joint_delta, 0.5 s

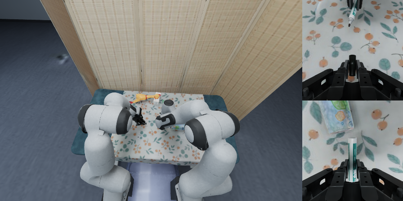R joints 10 15 11 -140 -6 155 84, 454 -75 67, 0 0 -100, -97 23 0, 15. L joints -12 17 5 -138 -65 139 95, 462 113 70, 0 -58 -81, -100 1 0, 15. Camera -90 28 1098, 62 2 -79, 6 -100 2

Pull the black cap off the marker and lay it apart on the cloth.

R514512469461505554646485 L524535507500500495555485
